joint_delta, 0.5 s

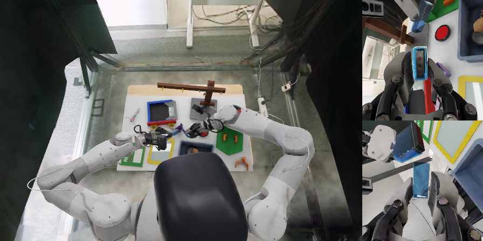R joints 11 -55 -43 -89 77 -7 44, 393 -8 207, -15 83 -54, 5 -54 -84, 20. L joints 43 -28 -7 -107 84 -7 19, 392 79 203, 33 -89 -33, -73 -1 -68, 19. Camera 29 17 1239, 39 1 -92, 0 -100 -1

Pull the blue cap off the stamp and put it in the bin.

R530444487400444688373480 L443490476469296338285482
